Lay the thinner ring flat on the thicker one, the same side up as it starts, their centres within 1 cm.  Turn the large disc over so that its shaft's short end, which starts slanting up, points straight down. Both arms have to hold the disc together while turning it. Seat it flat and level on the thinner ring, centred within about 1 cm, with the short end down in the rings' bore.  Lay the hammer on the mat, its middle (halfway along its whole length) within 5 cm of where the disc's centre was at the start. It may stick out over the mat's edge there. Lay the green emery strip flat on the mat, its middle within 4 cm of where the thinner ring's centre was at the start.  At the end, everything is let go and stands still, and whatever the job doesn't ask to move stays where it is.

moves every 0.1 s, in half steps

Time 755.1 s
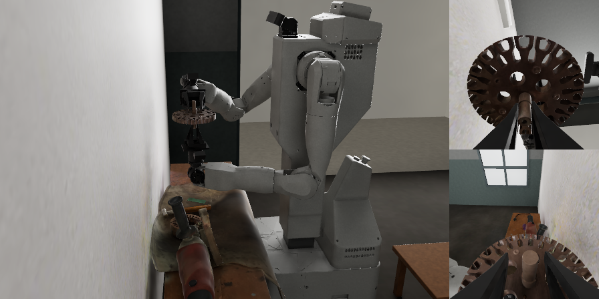C520 R472610665516523404401500484045e512651798 L470626668499400495597498523017e578683656

R499500492
R501498494
R502498496
R502498496
R500498496
R500498496
R502498496
hold
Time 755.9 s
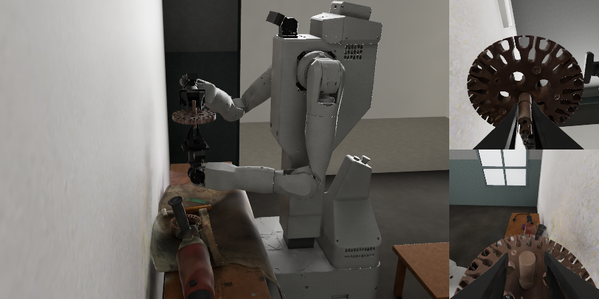C520 R471610665515523404401500484045e512651797 L470626668499400495597498523017e578683656

hold
hold
hold
R500500500500500500460
R500500500500500500460
R500500500500500500470
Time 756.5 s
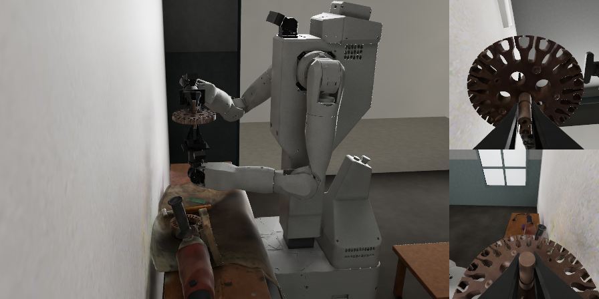C520 R471609665515523404401500484016e512651797 L470626668499400495597498523017e578683656

R500500500500500500485
R500500500500500500485
R500500500500500500485
R500490500 L500510500
R500482500 L500518500
R500484500 L500516500
R500488500 L500514500
R500486500 L500512502
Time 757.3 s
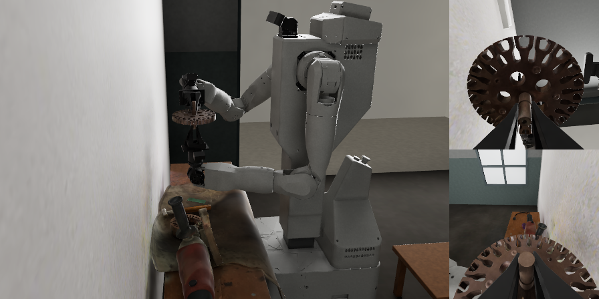C520 R471610664515524404401501485016e511651797 L470626668500400495597499523017e577683657

R500486500e493490505 L500512502
R500486502e493490505 L500510502
R500486502 L500508502
R498486502 L500508502
R500486502 L500506502
R500488502 L500506502
R500488502 L500506502
